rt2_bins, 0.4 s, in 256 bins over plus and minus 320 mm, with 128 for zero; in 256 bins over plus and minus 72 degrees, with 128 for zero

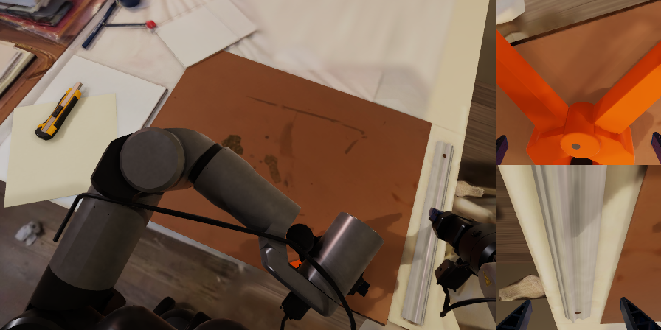R 554 -270 75, 55 11 -83, -16 99 2, 63. L 329 -94 53, 19 -14 -97, 15 98 -11, 98. Camera 165 18 744, 35 20 -92, 54 -84 2

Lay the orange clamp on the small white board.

0 128 128 128 128 128 128 94 129 127 124 128 128 128 7
